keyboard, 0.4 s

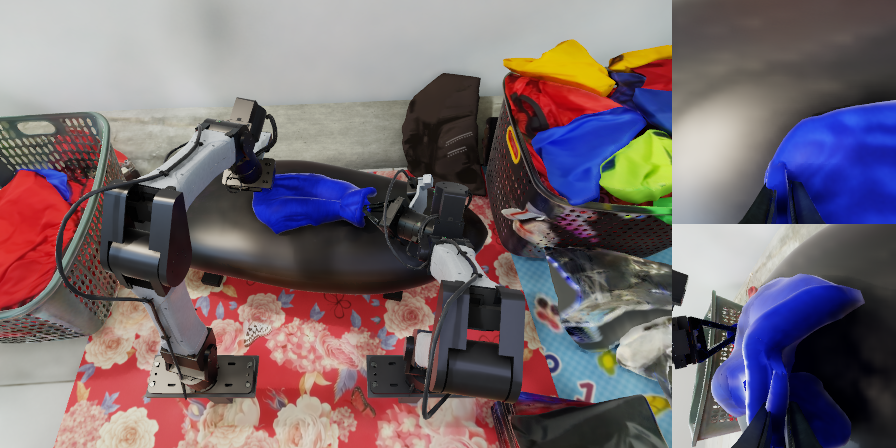R 71 712 492, -75 33 58, 45 89 8, 9. L -177 738 579, 3 94 33, 99 1 -11, 7. Camera 1046, 0 84 54, 100 0 0

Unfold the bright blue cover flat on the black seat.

R> a2 r3 w5 k14 q3 j2 x9 L> a6 w1 x7
